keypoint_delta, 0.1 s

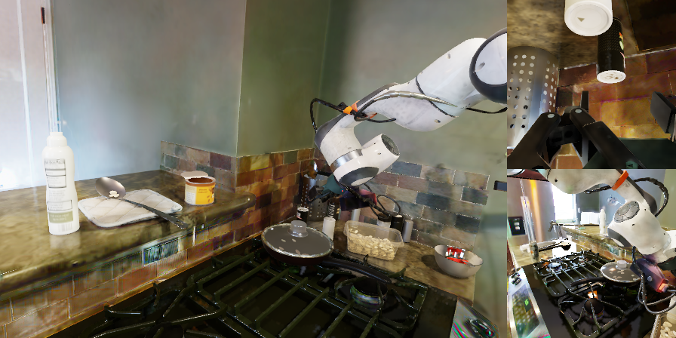R 240 300 966, -35 68 64, -88 0 -48, 63. Camera 447, 2 21 98, 100 -8 0

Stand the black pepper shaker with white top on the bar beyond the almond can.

R499510507498498499506499504
